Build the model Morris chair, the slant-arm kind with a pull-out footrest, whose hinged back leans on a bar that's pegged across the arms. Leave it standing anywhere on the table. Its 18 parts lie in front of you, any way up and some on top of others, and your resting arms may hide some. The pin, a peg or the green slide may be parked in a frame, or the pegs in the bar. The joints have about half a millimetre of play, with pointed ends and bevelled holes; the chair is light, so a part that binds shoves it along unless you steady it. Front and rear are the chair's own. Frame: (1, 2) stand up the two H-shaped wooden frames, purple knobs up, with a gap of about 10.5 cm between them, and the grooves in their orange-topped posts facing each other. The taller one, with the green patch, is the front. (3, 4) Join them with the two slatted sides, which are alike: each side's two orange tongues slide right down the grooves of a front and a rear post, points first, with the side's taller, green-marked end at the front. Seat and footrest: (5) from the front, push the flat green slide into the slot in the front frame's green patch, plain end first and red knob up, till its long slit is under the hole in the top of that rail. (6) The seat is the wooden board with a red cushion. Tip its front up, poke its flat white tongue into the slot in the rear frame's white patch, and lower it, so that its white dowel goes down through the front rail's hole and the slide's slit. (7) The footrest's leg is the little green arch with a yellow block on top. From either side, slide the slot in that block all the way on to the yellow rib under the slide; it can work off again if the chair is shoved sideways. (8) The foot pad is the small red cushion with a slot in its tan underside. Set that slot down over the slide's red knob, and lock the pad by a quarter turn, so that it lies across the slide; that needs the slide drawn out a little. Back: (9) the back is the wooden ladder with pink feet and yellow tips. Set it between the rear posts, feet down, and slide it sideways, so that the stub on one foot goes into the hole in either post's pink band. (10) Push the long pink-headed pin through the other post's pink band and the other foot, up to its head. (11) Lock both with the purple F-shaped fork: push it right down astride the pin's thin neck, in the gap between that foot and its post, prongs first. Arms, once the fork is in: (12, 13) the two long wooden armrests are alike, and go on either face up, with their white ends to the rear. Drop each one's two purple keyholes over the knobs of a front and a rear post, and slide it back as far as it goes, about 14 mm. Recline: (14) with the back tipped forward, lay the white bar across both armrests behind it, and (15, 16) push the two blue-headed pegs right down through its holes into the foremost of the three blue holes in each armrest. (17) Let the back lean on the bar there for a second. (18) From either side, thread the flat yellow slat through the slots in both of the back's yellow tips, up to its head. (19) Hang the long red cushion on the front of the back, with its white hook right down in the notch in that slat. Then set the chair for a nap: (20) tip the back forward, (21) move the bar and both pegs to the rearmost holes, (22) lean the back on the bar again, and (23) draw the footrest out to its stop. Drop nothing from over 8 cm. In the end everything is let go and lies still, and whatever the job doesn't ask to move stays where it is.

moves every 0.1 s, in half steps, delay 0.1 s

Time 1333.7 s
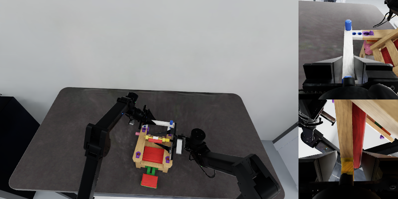C549 R510674334402500518484548414041 L513693370585548479482490402020

L500502500502500499518
L500502500502500499518
L500502500500500500514
hold
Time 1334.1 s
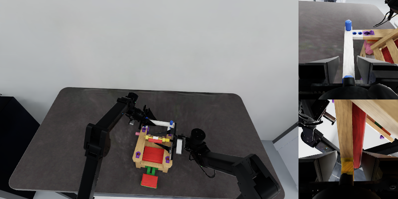C549 R510674334402500518484548414041 L514694371585548479482490402035

hold
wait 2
L489484500
L481470501502502499500
L473462502
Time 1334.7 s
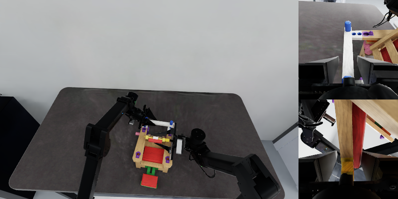C549 R510674334402500518484548414041 L513692371585548479481490402036

L473462502
L459466489506500508500
L445466477513498516500
L440468475517498521500
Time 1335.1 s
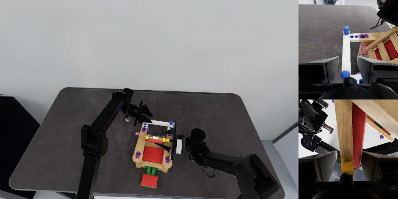C549 R510674334402500518484548414041 L507684370584551480481493402036

L436476476520500522500
L430490472519500525500
L436494474518500523500
L434492475522500521500
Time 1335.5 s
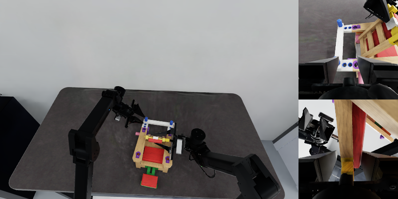C549 R510674334402500518484548414041 L495678365577563488482502402036

L430496472522500523500
L435498479520500522500
L433500480522500521500
L429506475522500523500
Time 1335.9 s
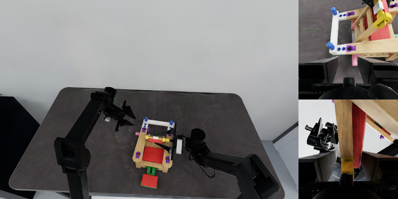C549 R510674334402500518484548414041 L483676360568573496482512402036

L435504479522500521500
L435506479522502523500
L430510477523502525500
L433510480522500523500
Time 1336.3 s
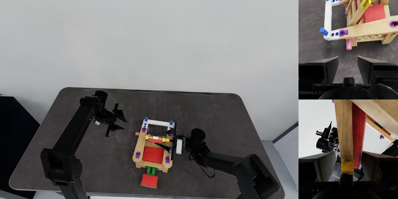C549 R510674334402500518484548414041 L471677355558581506480521404036

L433512480522500521500
L433516480522502523500
L434516482522502523500
L459510491515502515500
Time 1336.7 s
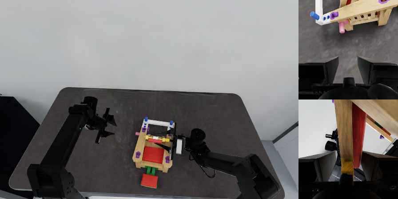C549 R510674334402500518484548414041 L459678350548586516476530408036

L467512494512500513500
L469516493511500511500
L467516492512500513500
L470512495511500511500
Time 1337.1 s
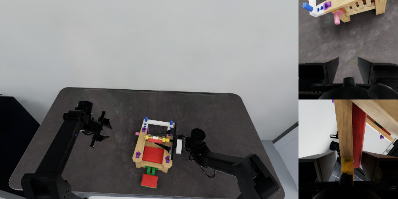C549 R510674334402500518484548414041 L453681348543588521474534410036

L475510497510500509500
L478508498510500509500
L480508499508500510500
L482508499507500508500
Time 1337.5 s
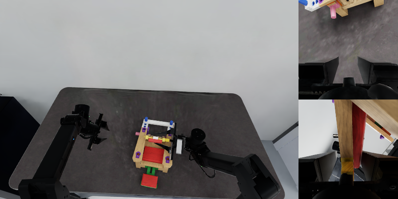C549 R510674334402500518484548414041 L450682347539588525473537411036

L481508497507500508500
L482506499507500508500
L487502501505500507500
L490500502
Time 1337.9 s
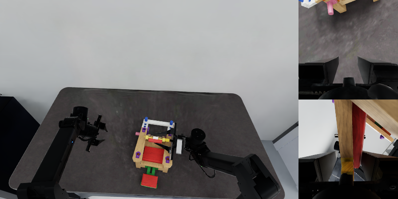C549 R510674334402500518484548414041 L448684346537589527472539412036

L492500501
L494500500
L494500500
L494500502
L494500500
L494500500
L494500502
L494500502
L494500500
L494500500
L494500502
L494500502
L494500500
L494500500
L494500502
L494500502
L494500500
L494500500
L494500502
L494500502
L494500500
L494500500
L494500500
R504494516484500502500 L494500502
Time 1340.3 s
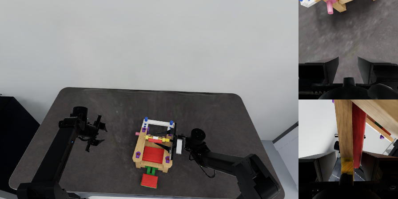C549 R510674334402500518484548414041 L447684346537589527471539412036

R507488532467500505500 L494500502
R507486538457500505500 L496500502
R506492536455498506500 L496500502
R506494536453498506500 L496500502
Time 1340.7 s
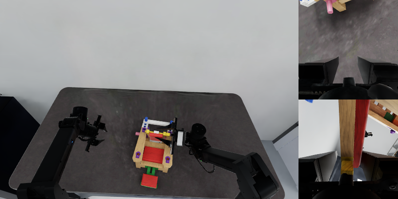C549 R512670341402500520481533408041 L447684346536589527471539412036

R507496538453496506500 L496500502
R505500539453496506500
R506504536453496506500
R506508536453496506500
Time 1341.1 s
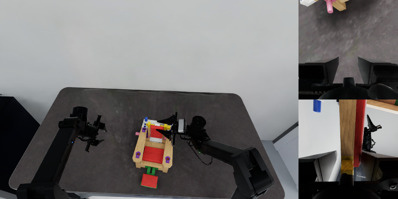C549 R513667350402500520480507402041 L447684346536589528471539413036

R507508538453496506500
R507512538453496506500
R506514536453496506500
R505520534453496506500
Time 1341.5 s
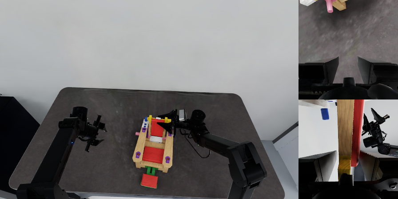C549 R515667359402502521479480404041 L447684346536589528471539413036

R505522533453496506500
R504524531455494507500
R504524531457494507500
R504522524462494507500
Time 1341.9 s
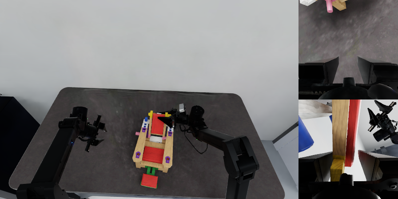C549 R516670368402503521480454413041 L447684346535589528471539413036

R501520519466494507500
R501520517470494506500
R502520516470494506500
R515514505480494504500
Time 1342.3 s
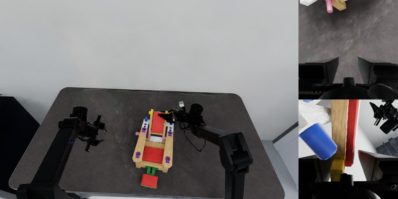C549 R517673374402503521482436425041 L447684346535589528471539413036

R524508495492494501500
R524504490
R519504488
R514502488
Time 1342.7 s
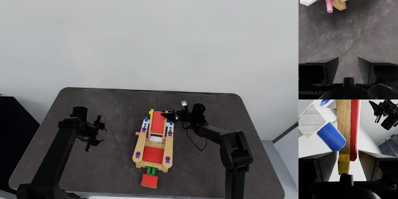C549 R521675374402503520483431429041 L447684346535589528471539413036

R513502490
R513500490
R515500489
R510500492
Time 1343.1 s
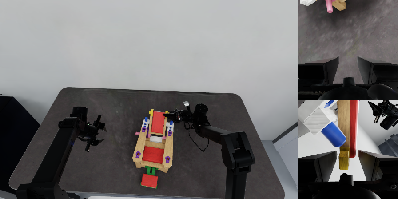C549 R524675374402503520483431429041 L447684346535589528471539413036

R503502492
R499504492498496501500
R499504492
R498504494
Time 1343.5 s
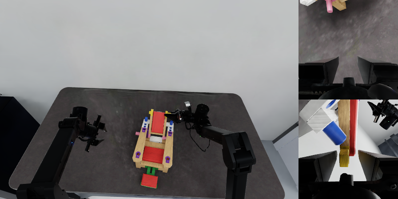C549 R525675374402503520483431429041 L447684346535589528471539413036

R498502494
R498502494
R498504494
R498504494
R498504494
R498504494
R498504494
R498504494
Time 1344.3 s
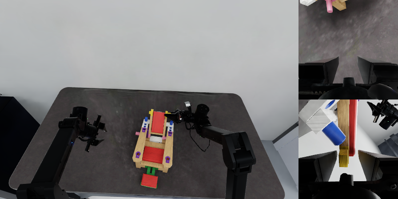C549 R525675373402503519484431429041 L447684346535589528471539413036

R498502496
hold
hold
R528500504492510497500 L509484475500512506500
R556496510482520494500 L519468451499524513500
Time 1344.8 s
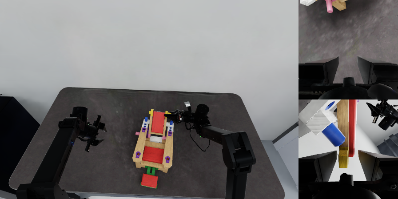C549 R525675373402503519484430430041 L447683345535589528470539413036

R553494513485518495500 L517472456498522512500
R545494514482520494500 L522480454497526514500
R543496510477524492500 L530484447499532518500
R545490510477530490500 L540482438499536520500
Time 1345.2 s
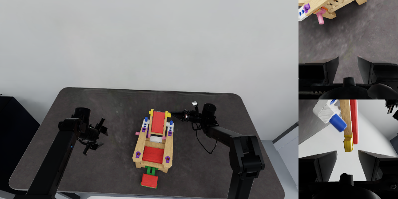C549 R535674375405510530474423441041 L451679337531592522453535419036

R550490512476532488500 L540486440501536519500
R545494505474530489500 L542490444502534521500
R543494500473530487500 L545492447502534521500
R543494493475530486500 L549498450502534521500
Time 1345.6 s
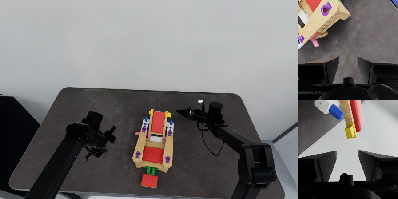C549 R543671377413521545459418460041 L461676326524596517431529434036

R542494487474530485500 L548500454504534520500
R544496480474528485500 L552502459506532519500
R544498476472528484500 L555506465508532520500
R545498468473528483500 L557510470510532520492
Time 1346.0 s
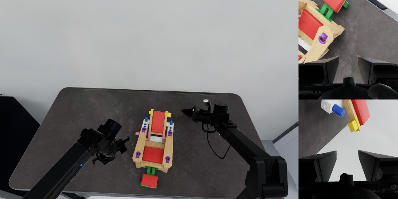C549 R551670374425537554447417483041 L472676318516598515413521455036

R546498464473526481500 L559514476509530518492
R548502459473526481500 L563518481511530515487
R548506454473526481500 L566522486512530514491
R533506469482518488500 L541512494510518509495
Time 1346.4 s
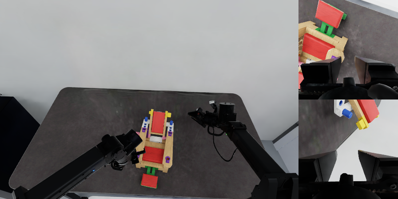C549 R559669368439554558437423506041 L485680312508598517403512478023

R533508469482516488500 L540516497510518509500
R539510463479518485500 L552524494513524510500
R533504469483516485500 L546522496509520507500
R530514473483514485500 L542528498509520507500
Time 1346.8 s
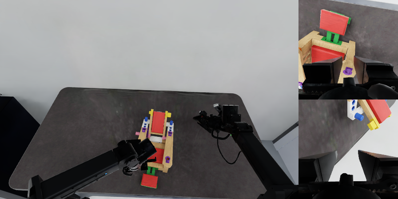C549 R565671362450566556432430521041 L494684310505598522401506492021

R530524473483516485500 L542538498513522510500
R528524473483516485500 L543542495510522509500
R517512484490510491500 L532536500509516505500
R510504492496504495500 L523532504508510503500
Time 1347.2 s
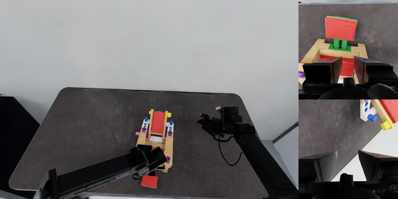C549 R569675358460575553429438534041 L502691308503596526400502506021

R506498498 L519530503506508504500
R504496498 L514524503503508503500
R504496498 L510520503503506503500
R504496498 L509516501503504503500
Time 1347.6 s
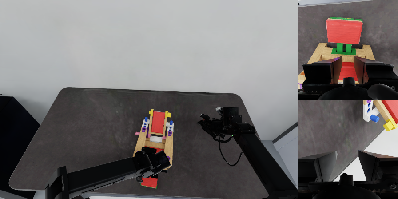C549 R569675357461576552429439535041 L505697309503596529401500512021

R504496498 L509516501503504503500
R504496498 L507514501
R504498498 L506514500503504501500
L506514500
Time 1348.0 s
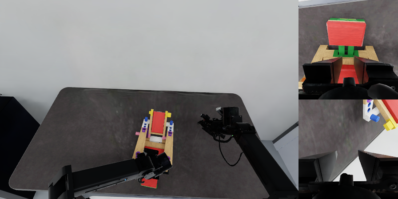C549 R570675357461576552429439535041 L507699309503595530401498514021

L504508500
L503504501
hold
hold
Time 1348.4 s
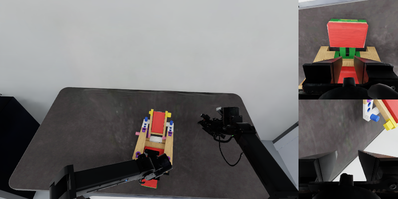C549 R570675357462576553428440535041 L508701309503595530401499515021

L499506503
L500512504502500504500
L500514504
L500514504
L500514506
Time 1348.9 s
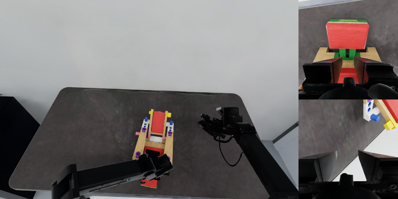C549 R570675357462576553428440535041 L508703309502595530401497515021

L500514506
L500514506
L502514504
L500514504
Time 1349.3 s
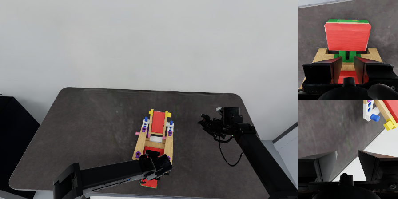C549 R570675357462576553428440535041 L508705310502595530401497515021

L500514504
L500514506
L502512504
L498508496
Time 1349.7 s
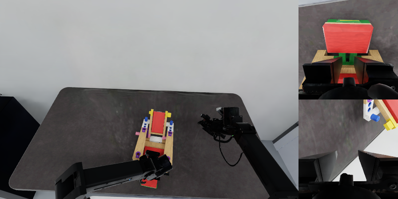C549 R570675357462576553428440535041 L508708310502595530401497515021

L498502490502498499500
L495500487
L495498487500498500500
L494502485
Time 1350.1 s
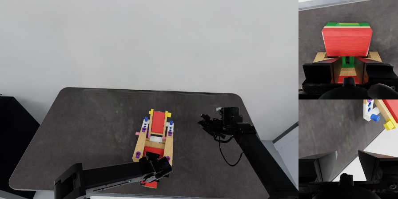C549 R570675357462576553428440535041 L508708309502595531401497516021

L494502485
L493502483
L494504479
L494504479
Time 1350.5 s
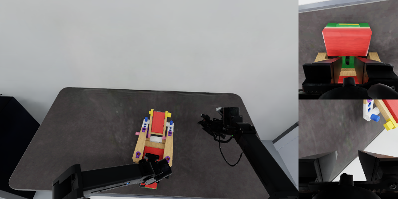C549 R570675357462576553428440535041 L508708307503595532401497516021

L494504479
L493504477
L493506477
L493506477
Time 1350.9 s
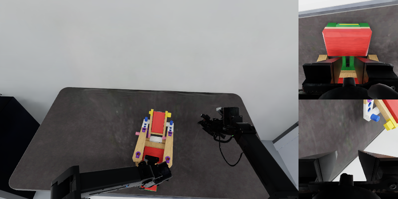C549 R570675357462576553428440535041 L507708305503594533401498516021

L492506475495498504500
L493506477495498504500
L493506483
L497508486494502502500
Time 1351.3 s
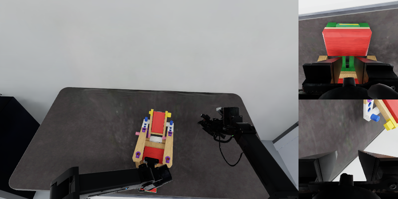C549 R570675357462576553428440535041 L507707304502594534401497514021

L497508486494502502500
L497508486494502502500
L497508486492502501500
L497508486492502501500
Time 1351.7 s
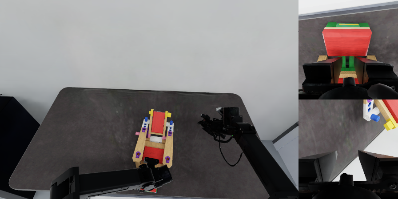C549 R570675357462576553428440535041 L507707304502594535401497515021

L497508486492502501500
L498508484492502501500
L498508484492502501500
L498508484492502501500
L498508486492500501500
L497508486492500501500
L497506486492500501500
L497508486492502501500
L497508486492502501500
L498508486492500501500
L498508484492502501500
L498506486492502501500
L497506486492500501500
L497508486492500501500
L497508486492500501500
L498506486492502501500
L498506486492502501500
L497508486492500501500
L497508486492500501500
L498506486492500501500
L498506486492502501500
L500508494491502499500
L503508503488500498500
L502498504489502500500
L498486505494502502500
L497462497499500503500
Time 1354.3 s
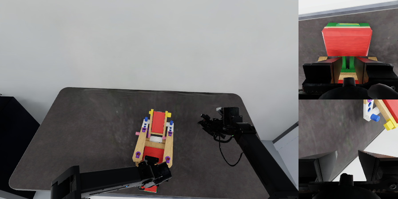C549 R570675357462576553428440535041 L507708304503595530401498516021

L495444493503496501500
L473422507505486496500
L446412522507478495500
L426414537509468496500
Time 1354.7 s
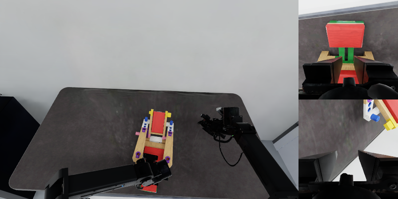C549 R570675357462576553428440535041 L504697304503596530401499513021

L420424541509464496500
L411432547509460496500
L409436548510460494500
L419448544511464495500
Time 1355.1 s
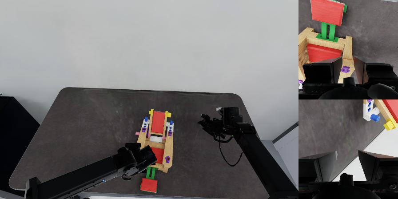C549 R570675357462576553428440535041 L489683311500594534401503490021

L428458540509468496500
L439464536509472496500
L439466536509472496500
L436468539510470498500
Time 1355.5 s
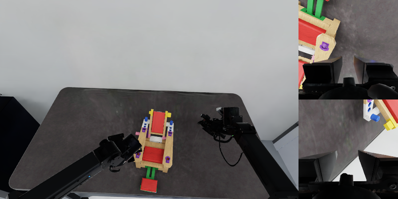C549 R570675357462576553428440535041 L475676318496593537405507471021

L440472538510474498500
L440474538510474498500
L436474539512472497500
L442478537512474497500
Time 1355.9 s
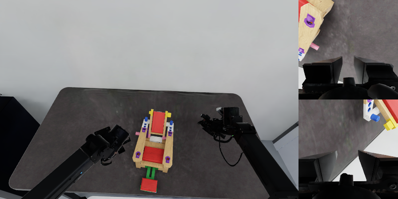C549 R570675357462576553428440535041 L463672324491591539412511454021

L442480539511474500500
L438482545511474500500
L441484541513476499500
L441486541513476499500
